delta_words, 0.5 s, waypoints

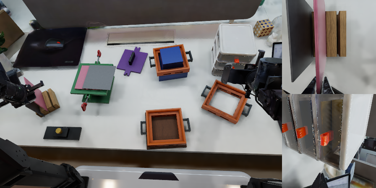R 341 586 414, 16 53 83, 10 -85 52, 0. L -500 592 329, -17 94 29, 86 0 50, 3. Camera 742, -9 87 48, 99 11 0

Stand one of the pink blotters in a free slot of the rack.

R right 0 tipaway 0 L down 18 near 2 tipaway 0 close 3
